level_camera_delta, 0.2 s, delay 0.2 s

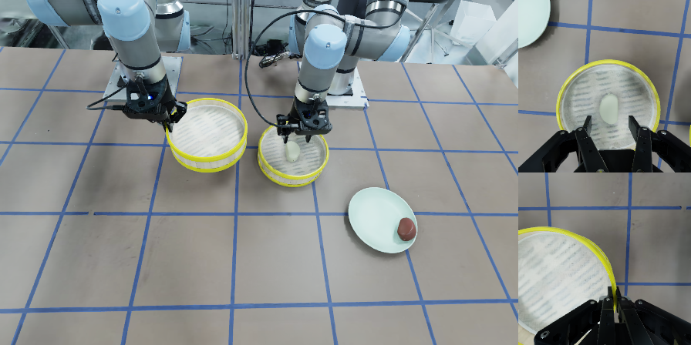R -216 556 453, 0 100 0, -100 0 -3, 8. L 148 602 464, 0 100 0, -99 0 -10, 64. Camera 708, 5 87 50, 100 -6 0

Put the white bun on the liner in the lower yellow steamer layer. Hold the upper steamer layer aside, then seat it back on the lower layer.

R500500500500500500493 L500492499500500500499
